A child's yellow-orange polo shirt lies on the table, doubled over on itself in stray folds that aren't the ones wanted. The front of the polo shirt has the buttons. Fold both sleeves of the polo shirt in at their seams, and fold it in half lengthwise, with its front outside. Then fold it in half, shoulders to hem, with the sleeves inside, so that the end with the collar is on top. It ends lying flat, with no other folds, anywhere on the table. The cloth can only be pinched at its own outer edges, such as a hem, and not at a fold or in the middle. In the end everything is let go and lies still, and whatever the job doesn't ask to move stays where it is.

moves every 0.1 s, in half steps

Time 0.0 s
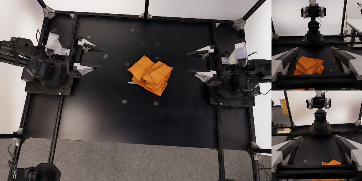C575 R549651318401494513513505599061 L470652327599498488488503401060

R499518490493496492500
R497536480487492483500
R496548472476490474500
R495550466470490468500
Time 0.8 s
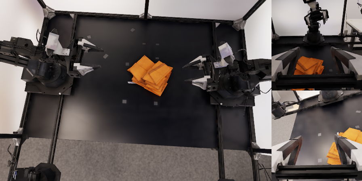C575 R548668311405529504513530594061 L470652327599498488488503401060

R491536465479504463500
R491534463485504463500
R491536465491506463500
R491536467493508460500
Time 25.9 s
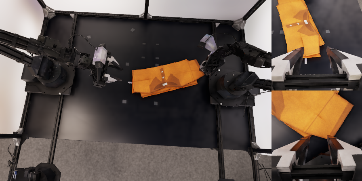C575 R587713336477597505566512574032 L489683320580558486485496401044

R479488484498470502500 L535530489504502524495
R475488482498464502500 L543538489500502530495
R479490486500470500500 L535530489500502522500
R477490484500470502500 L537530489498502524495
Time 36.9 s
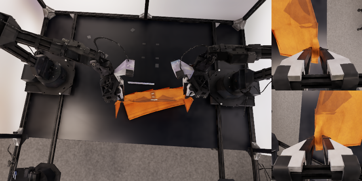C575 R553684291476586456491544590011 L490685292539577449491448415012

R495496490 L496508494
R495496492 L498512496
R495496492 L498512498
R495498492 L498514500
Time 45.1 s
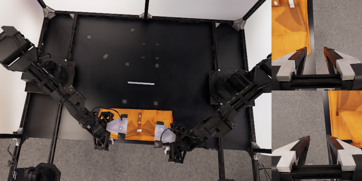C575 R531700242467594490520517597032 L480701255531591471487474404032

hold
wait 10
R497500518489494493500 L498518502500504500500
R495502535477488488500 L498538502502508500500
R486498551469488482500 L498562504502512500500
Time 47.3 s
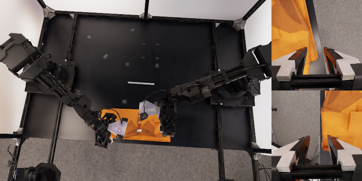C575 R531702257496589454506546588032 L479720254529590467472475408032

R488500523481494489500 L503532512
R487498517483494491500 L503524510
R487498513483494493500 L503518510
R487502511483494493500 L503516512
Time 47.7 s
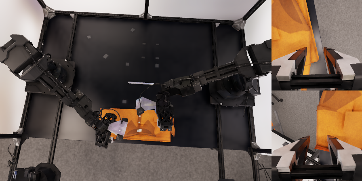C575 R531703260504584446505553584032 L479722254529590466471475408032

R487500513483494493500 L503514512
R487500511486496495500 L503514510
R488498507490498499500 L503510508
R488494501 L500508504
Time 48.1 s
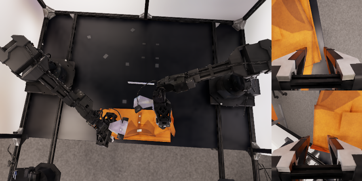C575 R531704262509581442505558581032 L479724255528590467472475407032

R488492499
R488492499
R488492501
R490494501
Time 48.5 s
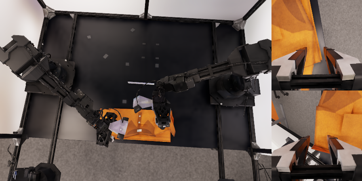C575 R530704261508580441504559581032 L479724256528590467472475407032

R494496502
hold
hold
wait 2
R499508490506502498500 L500508500500502500500
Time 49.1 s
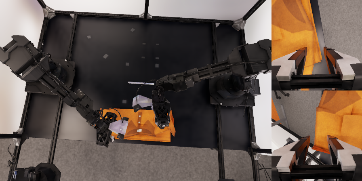C575 R529703262508580441505559581032 L479724256528590467472475407032

R499518480510504497500 L500518498
R500522474512504497500 L500522500
R504522470512500499500 L500520500
R502514478508498499500 L500512502
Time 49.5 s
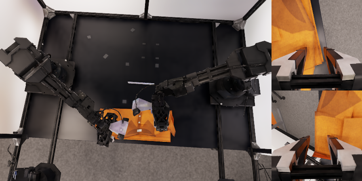C575 R529707259507583445508554584032 L479727255528590467471475407032

R503512484 L500510502
R501512486504500500500 L500510502
R501512484 L500514502
R503510482 L496518504
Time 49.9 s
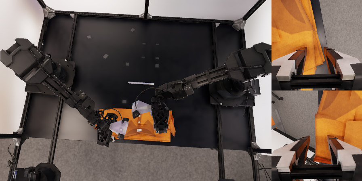C575 R529708257507584447508553584032 L479728255529590467471475408032

R503508486 L496516504
R503504488 L492520507
R503504490 L491526509
R503504490 L489528511
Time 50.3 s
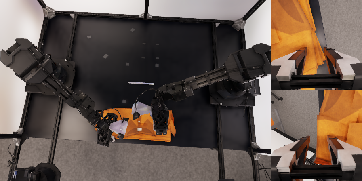C575 R529709256507584447508553585032 L480728255530589465471474408032

R503502490 L489522509
R503500490 L489522511504500506500
R503500492 L489522511504500506500
R504502494 L489522511504500506500
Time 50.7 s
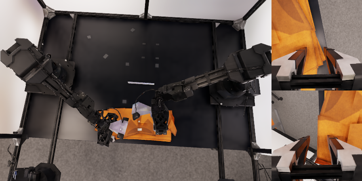C575 R529709256507584447508553585032 L480728255530589465470474408032

R504502494 L489522509504500506500
R504500494 L489522511504500506500
R502500496 L489522511504500506500
L489522511504500506500
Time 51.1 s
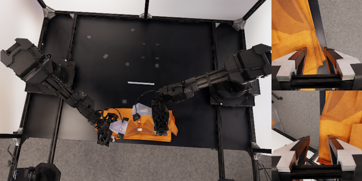C575 R529710255508584447507553585032 L480728255530589465470474408032

L489522511504500506500
L489522509504500506500
L489522511506500506500
L489522511504500506500
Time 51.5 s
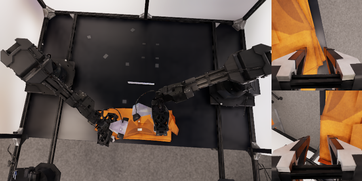C575 R529710255508584447507553585032 L480728255530589465470474408032

L489522509504500506500
L489522511504498506500
L489522511504498506500
L489522509504498506500
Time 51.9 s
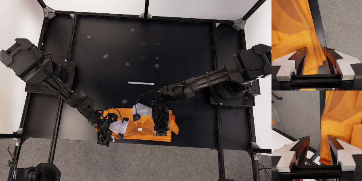C575 R529710255508584447507552585032 L480728255530589465470474408032

L489522509504500506500
L490506507504500506500
L494488502504500506500
L494492504506500506500
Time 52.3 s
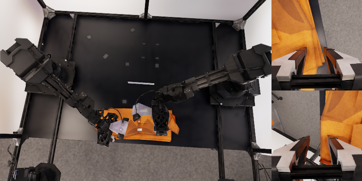C575 R529710255508585447507552585032 L479728255529590466470475408032

L494494502
L498494500
L500494498
L500494498
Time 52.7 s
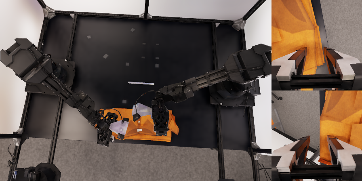C575 R529710255508585447507552585032 L479728256528590468470476408032

L500494496
L500494498
L500494496
L502496498
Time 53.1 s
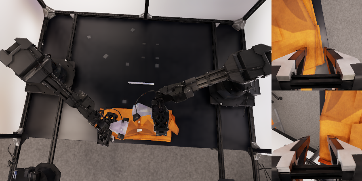C575 R529710255508585447507552585032 L479728256528591468471476407032

L502496498
L502496498
L502496498
L502496496
L502496496
hold
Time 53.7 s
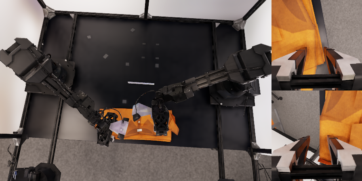C575 R529710255508585447507552585032 L479728256528591468471476407032

hold
hold
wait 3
R500500500500500500468 L500500500500500500468
R500500500500500500468 L500500500500500500468
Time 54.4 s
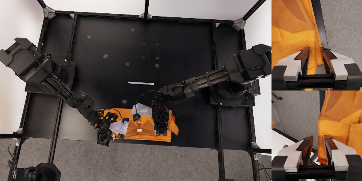C575 R529710255508585447507552585015 L479728256528590468471476407015

R500500500500500500481 L498500500500500500481
R500500500500500500489 L500500500500500500489
R500500500500500500489 L500500500500500500489
R500500500500500500489 L500502500500500500489
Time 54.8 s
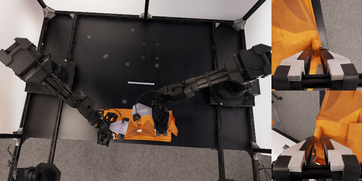C575 R529710255508585447507552585012 L479727256528590468471476407012

hold
hold
hold
hold
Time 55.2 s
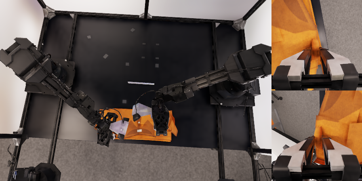C575 R529710255508585447507552585011 L479727256528590468471476407012

hold
hold
hold
R503486508500500502490 L499474512490498497490
R507472516502500504490 L500448522479498492490
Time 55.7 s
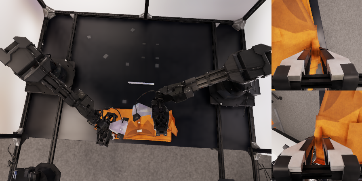C575 R529709255508585448507552585011 L479725255529589464470473409012

R510458525505502514490 L501432536477496490490
R515450533508506521490 L504430548477490492490
R514458531505506520490 L501446544482490495490
R517462537506508524490 L500450548484490497490
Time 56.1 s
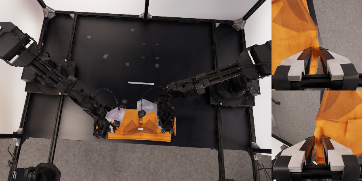C575 R531702259498587450503550587011 L480712261536581453470463412012

R519466545508510529490 L498450554486492497490
R515472539506510526490 L499466546490494499490
R517478541504512528490 L500472550490492501490
R520482549504514532490 L498474558490492503490
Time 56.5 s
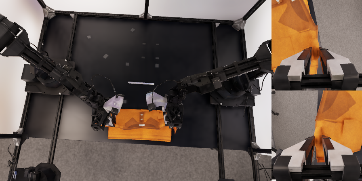C575 R534697265481586454499547588011 L480704268540576448472456415012

R520482559503518538490 L501470572488490501490
R519486563503520538490 L502474576488490501490
R513496545502516524490 L500490552492492503490
R513500543501514518490 L499496546496492504490
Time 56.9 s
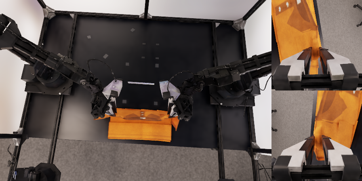C575 R536693272460581457497546589011 L481697278544571445475451416012

R513504543503512516490 L495502544500496504490
R512504547503514518490 L500500550500494502490
R509506539503512514490 L501502544500494504490
R507506534503510510490 L497508534
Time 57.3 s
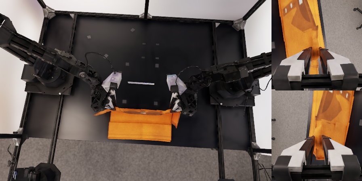C575 R537692278451577460497545589011 L482695284546571446477450416012

R506508530502510506490 L496512528
R504508528500508504490 L498512526502498504490
R506508526502506504490 L498512524
R506508526502506502490 L498512524500498504490
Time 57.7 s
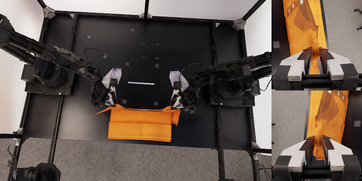C575 R538692282446575462498544590011 L482694288546571446478450416012

R506508524502508502490 L498512524
R504510524502506502490 L496514522500496504490
R503512518 L495514516
R503512514 L497516508
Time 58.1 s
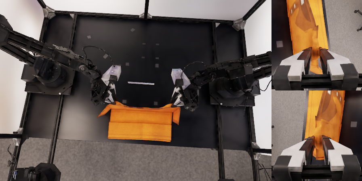C575 R538691284444574464499543590011 L482693290547570447479450416012

R503512510 L498516506
R503510510 L498516506
R503512508 L498516506
R503512508 L498516506
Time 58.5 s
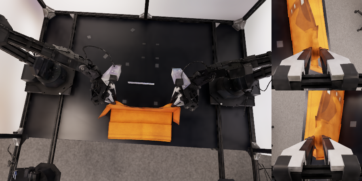C575 R539692284444574464500543590011 L482694290547570447479450416012

R501510508 L498516504
R500508506 L498512502
R500504502 L498508502
hold
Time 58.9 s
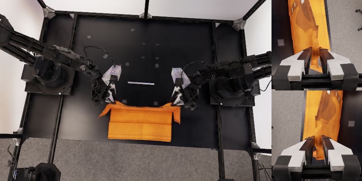C575 R539692285443575465500543590011 L481695291546571447480450416012

hold
hold
hold
hold
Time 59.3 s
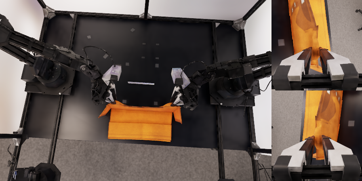C575 R539693285444575465500543590011 L481695291546571447480450416012

hold
hold
hold
hold
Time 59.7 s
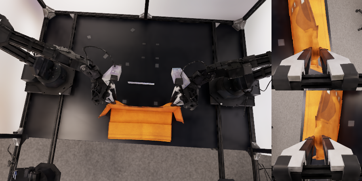C575 R539693285444575465501543590011 L481695291546571447480450416012

hold
hold
hold
hold
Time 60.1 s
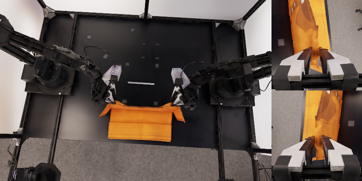C575 R539693285444575465501543590011 L481695291546571447480450416012

hold
hold
hold
hold
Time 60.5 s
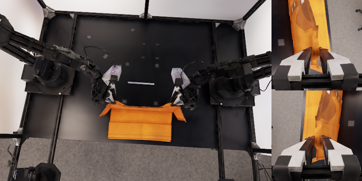C575 R539693285444575465501543590011 L481695291546571447480450416012

hold
hold
hold
hold
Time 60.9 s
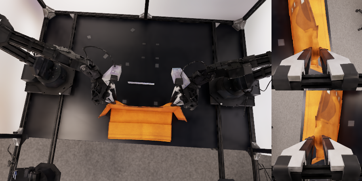C575 R539693285444575465501543590011 L481695291546571447480450416012

hold
hold
hold
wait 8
R502502530500506502490 L502500530500498500490
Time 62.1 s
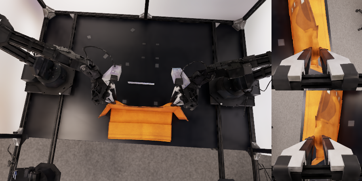C575 R539693285444575465501543590011 L481696291546571447480450416012

R506502560500510504490 L504502560500494500490
R504498556498510504490 L504500554498494500490
R503500564498510502490 L502500558498494500490
R505504568498508500490 L500504560498496500490
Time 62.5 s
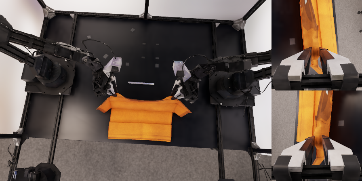C575 R540694294442574467503543590011 L482697302547572448483450415012

R504508576498508500490 L501506570498494502490
R504510582498510500490 L504508574498492502490
R504514582496510498490 L504512574498494502490
R506514576496508496490 L503514570498494502490
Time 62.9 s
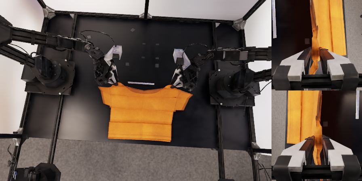C575 R541696308441574469507543590011 L483698315549572450486450414012

R506516576496508496490 L501516570498494504490
R502516580498508498490 L502518574496494504490
R498510578498508500490 L505514570
R496510579498506500490 L509514572498496500490
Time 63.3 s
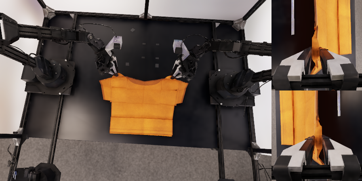C575 R542700320442576470512544589011 L483702328549572451491449415012

R496512581498506500490 L512516573500496500490
R496514579 L511516567
R498516578500506500490 L509516572498496500490
R498518580 L510520573498496500490
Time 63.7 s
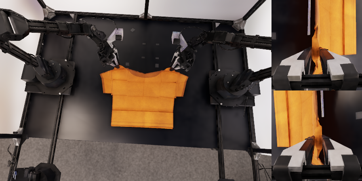C575 R543705333443577471514544589011 L483707340549573452493448415012

R498516578500506502490 L509518570
R498518580500506500490 L511520571500496502490
R498520584 L512522573
R500520578500504500490 L509520570
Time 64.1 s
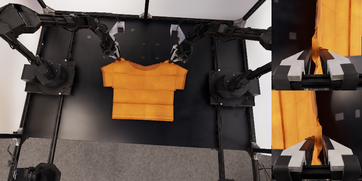C575 R543710345444578472517544588011 L484712352549574453496448415012

R500520580 L509522572500498500490
R500522582500504500490 L510524573500498502490
R500520576 L509522568
R502522580502504500490 L509524570
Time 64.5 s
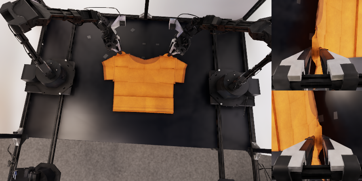C575 R544716357445578472519545587011 L485718364548574453498448415012

R502524582 L509526572500498500490
R502522578502504502490 L509524570
R504520576 L509522568
R503516570502502500490 L511518561502500500490
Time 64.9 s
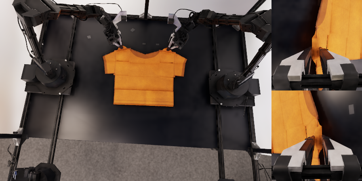C575 R544722369446579472521545587011 L486724375548575454500447415012

R503512564 L508514556
R502506556 L508508548
R505504538 L504504532
R509506533502502500490 L500508526
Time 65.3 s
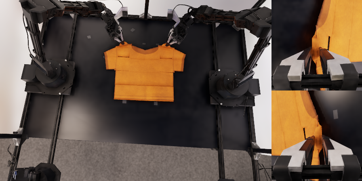C575 R544724376445579472522546586011 L488726382549574454501446416012

R508508529 L500510524502502502490
R508508531 L498512524
R510506529 L496514522
R508504527 L496514520
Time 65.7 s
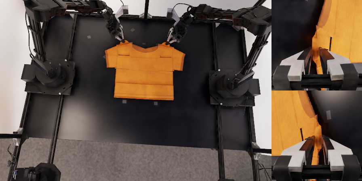C575 R544726379445579472522546586011 L488727385549574453501446416012

R508504527 L495512518
R508504527 L498510520
R508502525504500500490 L497506516
R507498518504500500522 L497506512504502502522
